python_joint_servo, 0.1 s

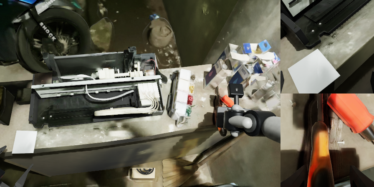R joints -74 36 -116 -66 127 7 19, 461 -335 34, 42 -19 -89, -16 -98 13, 44. L joints -24 84 -75 -93 33 -45 9, 347 341 63, 82 -42 -39, -55 -78 -31, 89. Camera 212 35 713, 46 -9 -88, -7 -100 7
right.servo_j([-1.297, 0.628, -2.024, -1.144, 2.211, 0.116, 0.334])
right.gripper.move(0.044)
left.servo_j([-0.414, 1.474, -1.302, -1.620, 0.571, -0.782, 0.154])
left.gripper.move(0.089)

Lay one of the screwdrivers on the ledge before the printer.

right.servo_j([-1.270, 0.636, -1.980, -1.140, 2.178, 0.124, 0.326])
